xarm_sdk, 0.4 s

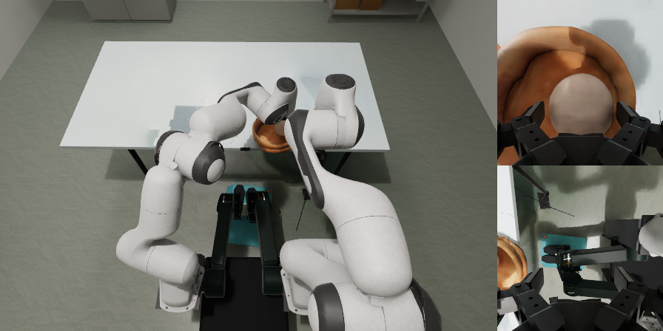R 331 -248 311, -1 -2 -100, -100 0 1, 85. L 636 -181 91, 23 -8 -97, -12 -99 6, 85. Camera -146 -34 1088, 48 1 -87, 1 -100 -1
right.set_servo_cartesian([331.1, -247.9, 311.2, 179.5, -1.3, -89.8])
right.set_gripper_position(850)
left.set_servo_cartesian([636.1, -181.0, 90.8, 176.6, -14.0, -6.4])
left.set_gripper_position(849)

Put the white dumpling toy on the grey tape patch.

left.set_servo_cartesian([636.5, -182.5, 78.8, 176.6, -14.1, -6.3])
